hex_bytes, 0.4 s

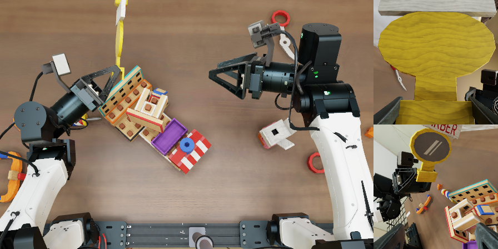R 72 570 287, -93 25 25, 36 70 62, 64. L -152 614 308, 73 -10 68, 28 -86 -42, 56. Camera 896, 1 96 29, 100 -1 0

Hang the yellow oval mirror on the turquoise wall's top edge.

88A7B98838C28C49055296159C67B26846C66E195B
